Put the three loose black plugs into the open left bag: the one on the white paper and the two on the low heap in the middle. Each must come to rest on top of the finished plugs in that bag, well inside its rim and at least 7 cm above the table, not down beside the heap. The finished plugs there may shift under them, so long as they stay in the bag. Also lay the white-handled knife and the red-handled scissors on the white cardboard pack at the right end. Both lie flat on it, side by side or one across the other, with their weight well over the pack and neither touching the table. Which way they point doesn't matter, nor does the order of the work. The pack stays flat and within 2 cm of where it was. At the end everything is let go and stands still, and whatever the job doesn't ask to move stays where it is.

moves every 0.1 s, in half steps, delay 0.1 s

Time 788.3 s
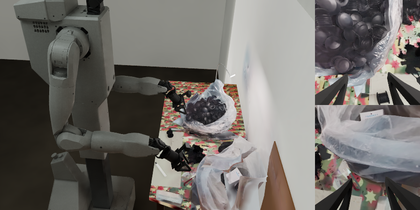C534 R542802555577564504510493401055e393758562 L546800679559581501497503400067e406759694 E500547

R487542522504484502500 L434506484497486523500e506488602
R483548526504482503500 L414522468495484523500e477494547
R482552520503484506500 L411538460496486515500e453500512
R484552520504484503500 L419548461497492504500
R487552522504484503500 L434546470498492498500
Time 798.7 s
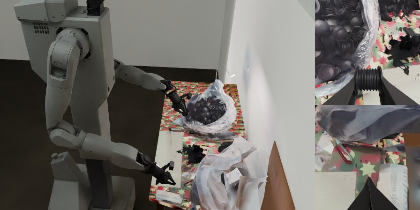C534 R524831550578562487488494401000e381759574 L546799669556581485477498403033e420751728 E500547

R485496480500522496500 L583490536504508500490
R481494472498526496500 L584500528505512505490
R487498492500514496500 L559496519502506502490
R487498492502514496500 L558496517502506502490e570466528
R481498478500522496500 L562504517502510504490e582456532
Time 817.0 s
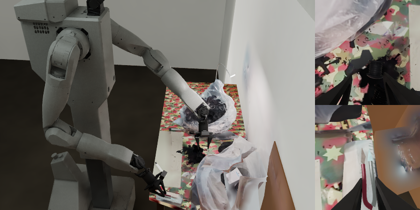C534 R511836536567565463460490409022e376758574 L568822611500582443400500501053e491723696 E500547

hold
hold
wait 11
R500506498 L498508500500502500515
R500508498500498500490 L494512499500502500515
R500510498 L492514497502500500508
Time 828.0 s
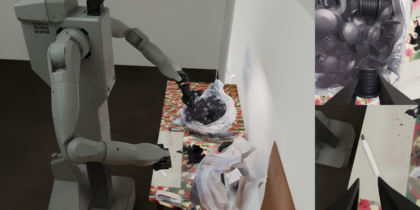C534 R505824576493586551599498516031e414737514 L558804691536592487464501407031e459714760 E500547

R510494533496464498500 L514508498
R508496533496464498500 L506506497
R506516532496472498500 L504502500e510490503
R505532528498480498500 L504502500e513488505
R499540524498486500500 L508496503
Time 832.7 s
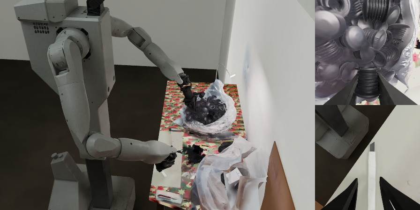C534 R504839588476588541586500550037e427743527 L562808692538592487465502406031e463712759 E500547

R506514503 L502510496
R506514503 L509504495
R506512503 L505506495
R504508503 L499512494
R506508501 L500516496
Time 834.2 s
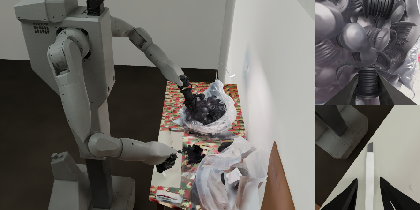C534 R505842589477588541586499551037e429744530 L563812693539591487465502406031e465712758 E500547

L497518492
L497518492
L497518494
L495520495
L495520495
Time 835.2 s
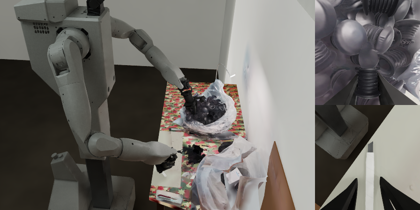C534 R505842589476588541586499551037e429744530 L563816692539591487465502406031e465714755 E500547

L498502500
L496504498
R500502500500500500462 L496504498500500500524
R500500500500500500462 L498504498500500500524
R500500500500500500477 L498504498500500500521
R500502500500500500488 L500504500
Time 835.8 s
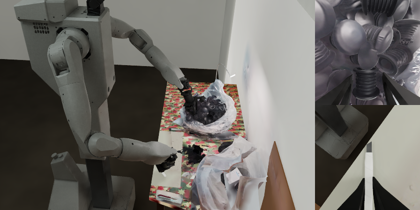C534 R505842589476588541586499551013e429744530 L563815692539591487465501407051e465714756 E500547

R500502498500500500488 L500492500
R500502500500500500488 L500480500
R500486500500506500490 L500464502499498494500
R502472500500510500490 L502452504497498490500
R500468500502522500490 L501444506494498485500
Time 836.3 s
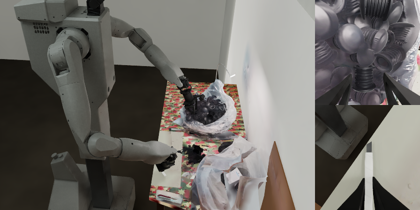C534 R505840589478588542587499549013e427743529 L563811691541590486465502406053e464712758 E500547

R497476494502534500490 L501442508493496479500
R489480495502538500490 L496446500493494479500
R486484498500538500490 L493450489493496479500
R487490495502538500490 L492466463494496485500
R495494489502538500490 L491482441495494489500
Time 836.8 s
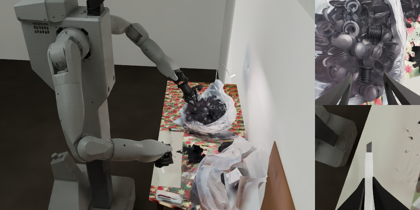C534 R506832589492588547598498520013e418743523 L564795691557580484469503405053e459708764 E500547

R495502476502538500490 L493500424495494495500e502546468
R496508470500538500490 L490512413e507554457
R494510470500540500490 L486526415498498502500
R495510472502538500490 L484534419498496504500
R493510475502538500490 L491530423498496504500
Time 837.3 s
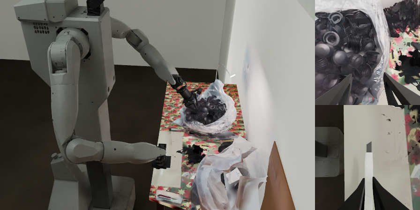C534 R508830582511587548599496485013e407744522 L563794674562577485474502403053e460716757 E500547

R495510474500538500490 L493528424498496504500
R495510476500538500490 L495528426500496504500
R495510476502538498490 L495528426500496504500
R496510480502540498490 L493528422498496504500e505552437
R492510483502538500490 L493526422498496504500e502552435
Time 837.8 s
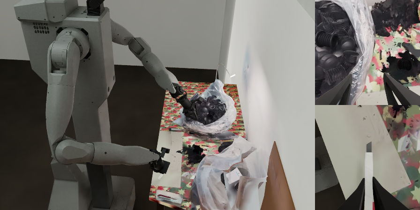C534 R510830573529587541587494451013e397745524 L562800657560579488479501402053e464725744 E500547

R492510485502538500490 L489532425
R498508482502538500490 L487536425501498506500
R498510482502538500490 L491530427500496504500
R498510482502538500490 L495526424498496504500
R498508482502540500490 L495526422498496504500e497542426
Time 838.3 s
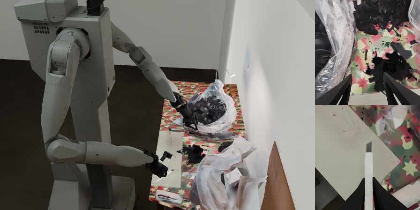C534 R511831566542586528565493424013e387749532 L561806641558581490482501402053e466734729 E500547

R496508484502540500490 L495528426500496504500e495542422
R498508486502538498490 L494546434498496504500
R498510486502538498490 L494562446
R498510484502540500490 L503566471
R500508484502540500490 L509560493
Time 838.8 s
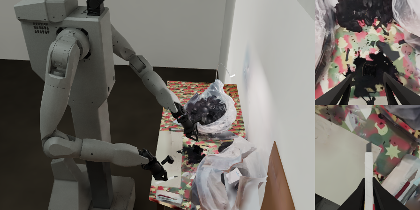C534 R513831558551585511534491407013e381754546 L561815625556583491484500401053e467741713 E500547

R503508488502538498490 L510546501e492516471
R503506488502538498490 L508534501e491516475
R500508486502540500490 L502518498
R500508484502540500490 L493512491
R502508486502540500490 L495508495
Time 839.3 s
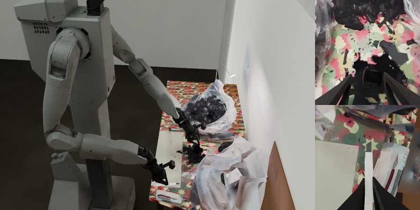C534 R514831550553584491500490401013e381758566 L563823627556582492486501401053e466743708 E500547

R504508485502540500490 L498506498
R506512485500538500490 L498504496
R513506488502536498490 L498504496
R512504499502522498490 L500504498
R509512507502508498490 L500504498
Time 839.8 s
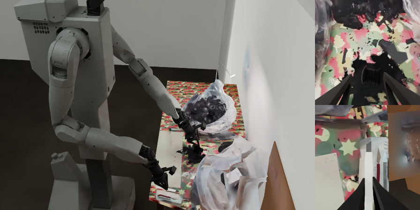C534 R514832543547584474468489406013e386760584 L563823626556582492485500401053e466743708 E500547

R504520503e502504484 L500504498
R500524498500502500490e501504476 Le491510493
R501518490 Le489510493
R503516490498504500490 L496506500
R503516496 L496506500
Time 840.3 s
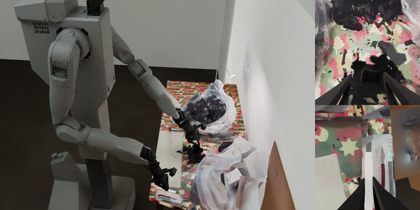C534 R514836544547584474465490407013e387760584 L563823626556582492486500401053e465744707 E500547

R503514496e504504483 L500504502
R502510500e500504484
R502506496
R501502492
R502502496
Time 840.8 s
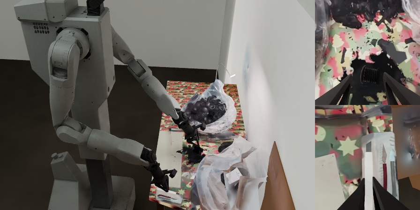C534 R515838545547584473464491407013e388760582 L563823626556582492485500401053e464744707 E500547

R502502498
hold
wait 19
R500506498 L498508500502498500515
R502510498 L496512498502498500515
R500512498 L494514497500500500508
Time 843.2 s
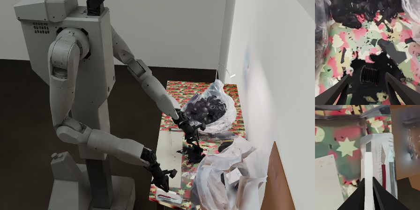C534 R515838544547584473464490407013e388760582 L563824625556582492485500401063e464744707 E500547

R500512498 L494516499
R500510500 L494518503
R500510500e499504478 L494518501
R502508500e497504476 L494518497
R502504496 L496520497e488514485
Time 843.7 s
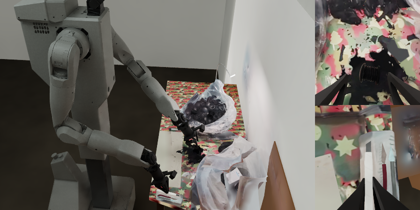C534 R515840544547584473464490407013e388760581 L561827625556583492485501401067e463745706 E500547

R499502494 L498518498e488514485
L494522499
R500504502 L494522497
R500504500 L498518498
R500504500e498502484 L502516500
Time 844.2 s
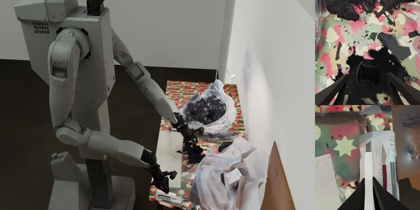C534 R515840544547584473464490407013e388760579 L561830625556583492485501401067e462746703 E500547

Re498502482 L504516500
R500502496 L504516500
L504516500
R500504502 L504516500
R498506502 L504516500
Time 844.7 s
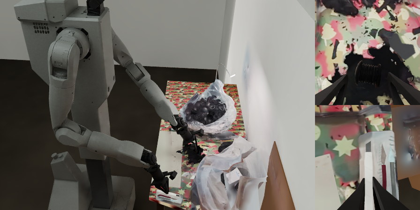C534 R515840543547584473464490407013e388760577 L560834625555583492485501401067e462747701 E500547

R500504502 L504516500
L506516499
L504514498e494508485
Re498502486 L506506499e495508489
Re498502486 L502504498
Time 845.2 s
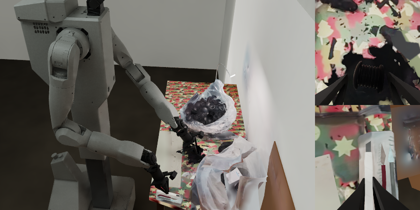C534 R515840543547584473464490407013e388760577 L561837625556583493485501401067e461747699 E500547

R500504496 L498506498
R500502496 L500504502
hold
R500504502
R498504502
R500504500
R498504500 L500504500
R498504500
R500504500
R500504502 L500504502
R500504502
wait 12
R500502500498500500514 L500504498500500500460
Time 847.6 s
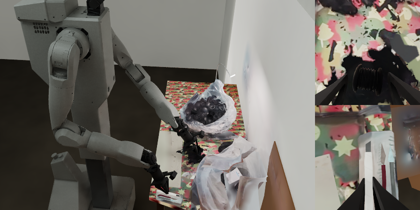C534 R515840543547584473464490407013e388760575 L562837624556582492486501401067e461747698 E500547

R500504500498500500509 L500504498500500500460
R500504500500500500507 L500504500500500500460
L500502500500500500464
L500504500500500500464
L500502500500500500464
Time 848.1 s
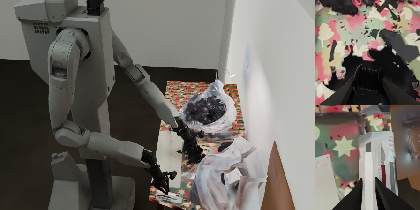C534 R515840543547584472464489407021e388760575 L562837625556582492486501401037e461747699 E500547

R500496500 L500478500
R500486500 L500454500
R500480500 L502434500500502500490
R500476500 L505430505500504500490
R494480499 L505428507
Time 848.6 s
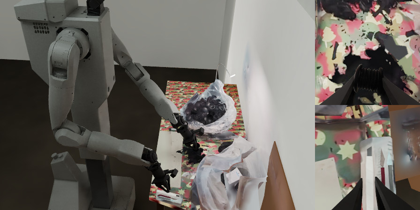C534 R516836543547584472464490407021e387760575 L560828623555583491484500401036e461747703 E500547

R490470499 L507416527502506500490e487502544
R492458499 L507408543500508500490e483498556
R487458495e478500485 L510430565500506500490
R483468494e475500479 L503464578504506502490
R476474487 L502480580504504502490
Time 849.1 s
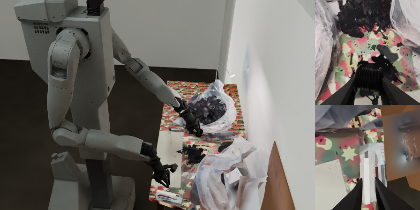C534 R515826544548584473463491407021e384760575 L564807631555583488479499402036e460744714 E500547

R480488486 L500488550
R478492488 L506488550500502500490
R476488487 L505488556500504502490
R468486486e468494470 L506482570500506502490
R476494487e476496465 L512490563
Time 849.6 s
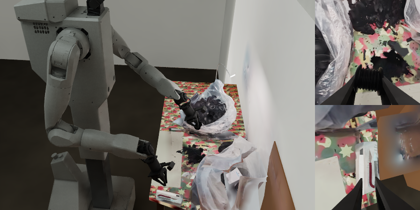C534 R511821541547584473464490407021e379759572 L563803644552584486475499403036e459740726 E500547

R480496484 L512492563502502500490
R482494486 L505492560
R479492490 L504488570500504502490
R481500494e483496474 L507494560
R485502492e486496467 L511492561504502500490e507468545
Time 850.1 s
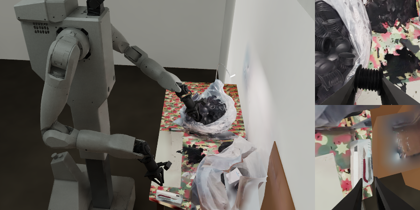C534 R507818539547584472464490407021e375758567 L565800660551585485473500404036e458734738 E500547

R488498487 L507490562502504500490e508462551
R489494489 L507488572500506502490
R490500497 L522482566
R492506499e492496471 L520482564
R494506501e496496464 L509488559500504500490
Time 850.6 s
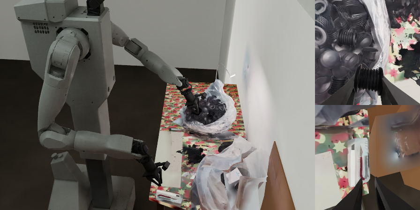C534 R505817537547584472463490407021e372756563 L566799675549586485471501404036e457726749 E500547

R497504494 L506490570500506502490e500458548
R499502488 L509492561
L516488563
R498504502e498496470 L516484552502502498490
R498504502e499494460 L510492547
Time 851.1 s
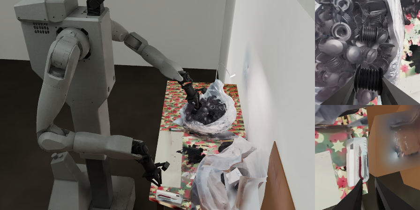C534 R504817537547584472463490408021e372755558 L567797687547587484468500405036e457719757 E500547

R500502496 L508494547502502500490
R501500488 L507496541e505474522
R500504502 L505498526e508480515
R499506508e502494464 L510502513
R498504504e503492457 L511508509
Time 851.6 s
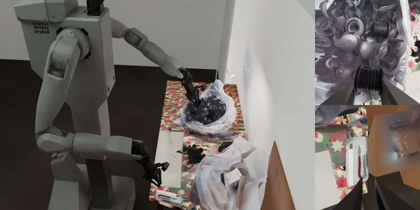C534 R504818537546584472463490407021e372754554 L567797695546587483466500406035e457714761 E500547

R501500490 L504516503
R505496487 L502518502
R503502506 L502518502
R499506512e503496471 L502516502
R498506504e504494467 L502514502e508496501
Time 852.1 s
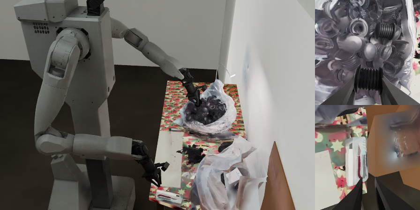C534 R504818537546584472464489407021e372753549 L568799696547587483466500406035e457714761 E500547

R501502492 L502508502e508494501
R503500488 L504500502
R500506504 L512490503
R497508506 L508494503
R497506504 L504500503
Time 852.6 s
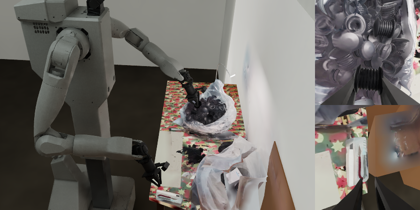C534 R504817537547584472464489407021e372752546 L568802696546587483466500406035e458714760 E500547

R498504498 L502500504
R498504498
R498504500
R498504502
R500504500
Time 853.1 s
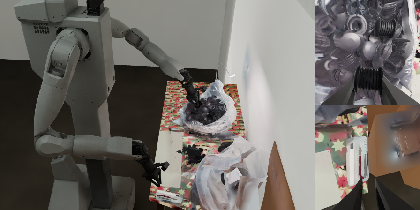C534 R504817537547584472464489407021e372752546 L568801696547587483466500406035e458714760 E500547

R500504502
R500504502
R500504500
hold
L500504500
L500504500
L500504500
L500504498
hold
L500504500
L500504500
hold
L500504498
R500504502 L500504500
L500504500
L502508504
L506512503
L506516503
L504516500
L500518496
L498518496
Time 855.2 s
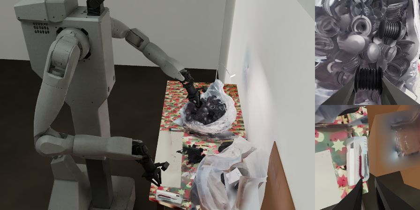C534 R504817537547584472464489407021e372752546 L570803698547587484466501406034e459714760 E500547

L498518498
L498518496
L498518496
L498518496
L498520496
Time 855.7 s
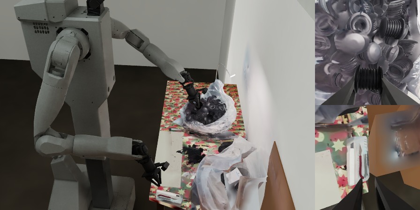C534 R504817537547584472464489407021e372752546 L570805697548586484466501406034e459715759 E500547

L496520498
L496520498
L498520498
L498520498
L500500500
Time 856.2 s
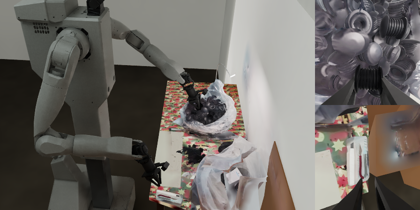C534 R504817537547584472464489407021e372752546 L570807697548586483466500406034e459716758 E500547

L500500500
hold
L496508502
L498506500500500500520
L498506500500500500521
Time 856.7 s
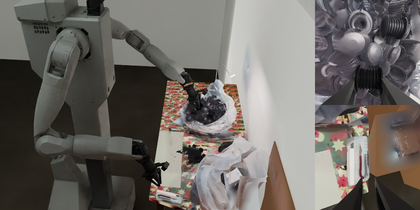C534 R504817537547584472464489407021e372752546 L571807698547586483466500406034e459716758 E500547

L498506498500500500518
L498506500
L498504500
hold
L500504500
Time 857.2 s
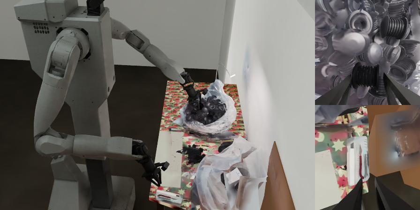C534 R504817537547584472464489407021e372752546 L571807698548586483466500406053e459716758 E500547

L500484500
L500466500
L496438500497500494500
L495418507494500487500
L465426510494500485500
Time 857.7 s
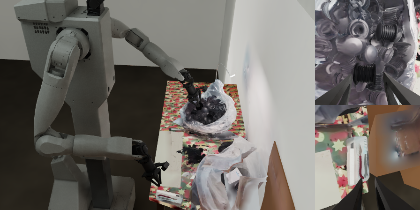C534 R504817537547584472464489407021e372752546 L570798696550585481466500406053e457713761 E500547

L438446518496500484500
L433486514499500494500
L453508510
L480504502500500500500
L487494495498502496500
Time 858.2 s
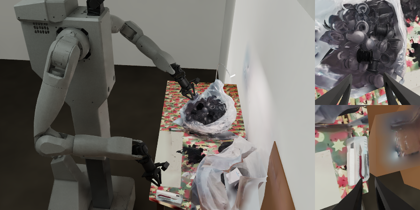C534 R504817537547584472464489407021e372752546 L560790699557580480466501406053e449706771 E500547

L490492499
L491496507
L493500505
L496502500
hold
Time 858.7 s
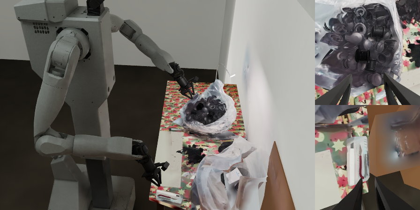C534 R504817537547584472464489407021e372752546 L559787699558579479466501406053e448704773 E500547

Le494510499
Le494510499
L496508498
L494510497
hold
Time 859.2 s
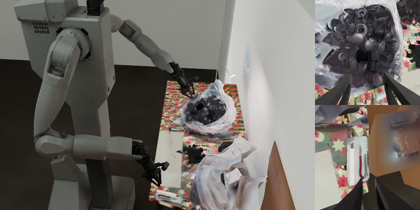C534 R504817537547584472464489407021e372752546 L559787699559578479466501406053e447705773 E500547

hold
hold
hold
L500504498
hold
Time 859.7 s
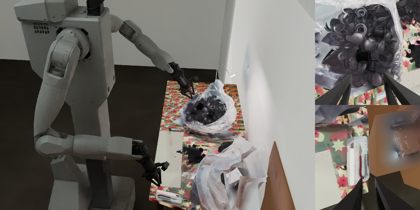C534 R504817537547584472464489407021e372752546 L559787699559578479466500406053e447705773 E500547

hold
hold
hold
hold
hold
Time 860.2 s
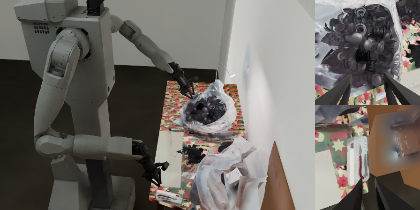C534 R504817537547584472464489407021e372752546 L559787699559578479466500406053e447705772 E500547

hold
hold
hold
hold
hold
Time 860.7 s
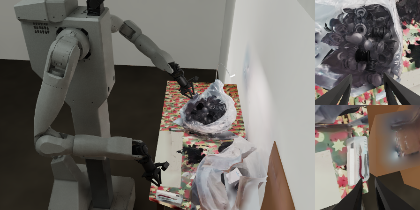C534 R504817537547584472464489407021e372752546 L559787699559578479466500406053e447705772 E500547

L500504500
hold
hold
hold
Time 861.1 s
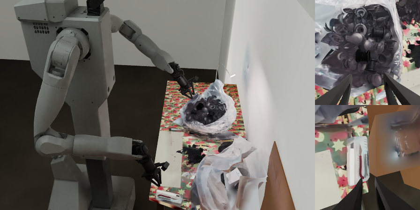C534 R504817537547584472464489407021e372752546 L559787699559578479466500406053e447705772 E500547

L498504502
L498504500
done
